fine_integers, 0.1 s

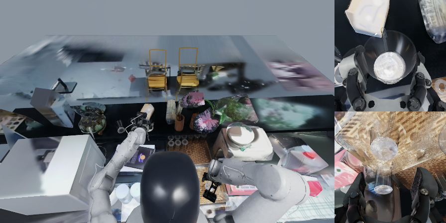R 276 -277 192, 8 -2 -100, 50 86 2, 83. L 696 136 280, 86 -18 -47, -18 -98 6, 75. Camera -45 -8 1196, 68 -1 -73, -3 -100 -1
27592,-27738,19167,7973,29536,-28,8315,69628,13572,27984,25776,-1889,15284,7529

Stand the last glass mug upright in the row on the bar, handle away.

26090,-28257,18088,9081,29911,-37,8224,70339,13534,27972,25782,-2302,16026,3460
